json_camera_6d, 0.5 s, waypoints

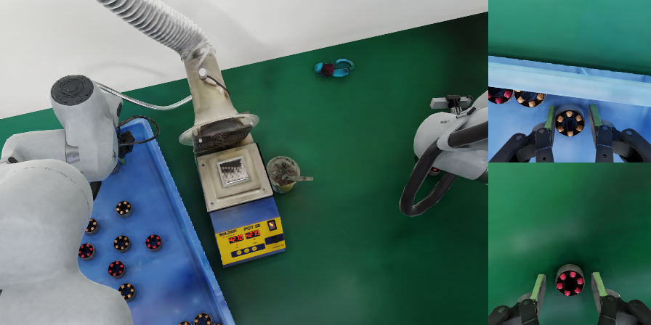R 452 9 1007, -2 36 93, 100 -7 4, 60. L -317 4 1016, -10 37 92, 82 -50 29, 44. Camera 893, 0 -51 -86
{"right": {"position": [0.452, 0.009, 1.007], "rotation": [-0.080, -0.932, 0.354, 0.997, -0.069, 0.045], "gripper": 0.060}, "left": {"position": [-0.317, 0.004, 1.016], "rotation": [-0.564, -0.786, 0.252, 0.820, -0.496, 0.286], "gripper": 0.044}}

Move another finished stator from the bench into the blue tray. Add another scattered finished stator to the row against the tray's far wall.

{"right": {"position": [0.452, 0.009, 1.007], "rotation": [-0.081, -0.932, 0.354, 0.997, -0.069, 0.044], "gripper": 0.060}, "left": {"position": [-0.299, 0.028, 0.990], "rotation": [-0.579, -0.803, 0.139, 0.796, -0.521, 0.307], "gripper": 0.018}}
